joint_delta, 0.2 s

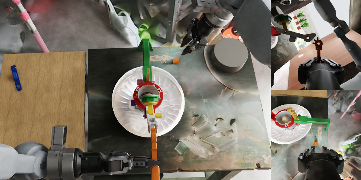R joints 16 87 -77 22 35 -2 -72, 675 -44 73, 0 36 -93, 99 14 5, 27. L joints -28 -29 127 -112 -122 -13 56, 278 29 197, 10 -99 0, -43 -5 90, 12. Camera 92 60 959, 43 4 -90, 8 -100 0

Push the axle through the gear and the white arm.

R503469499564496495529501 L500500500500500500500488
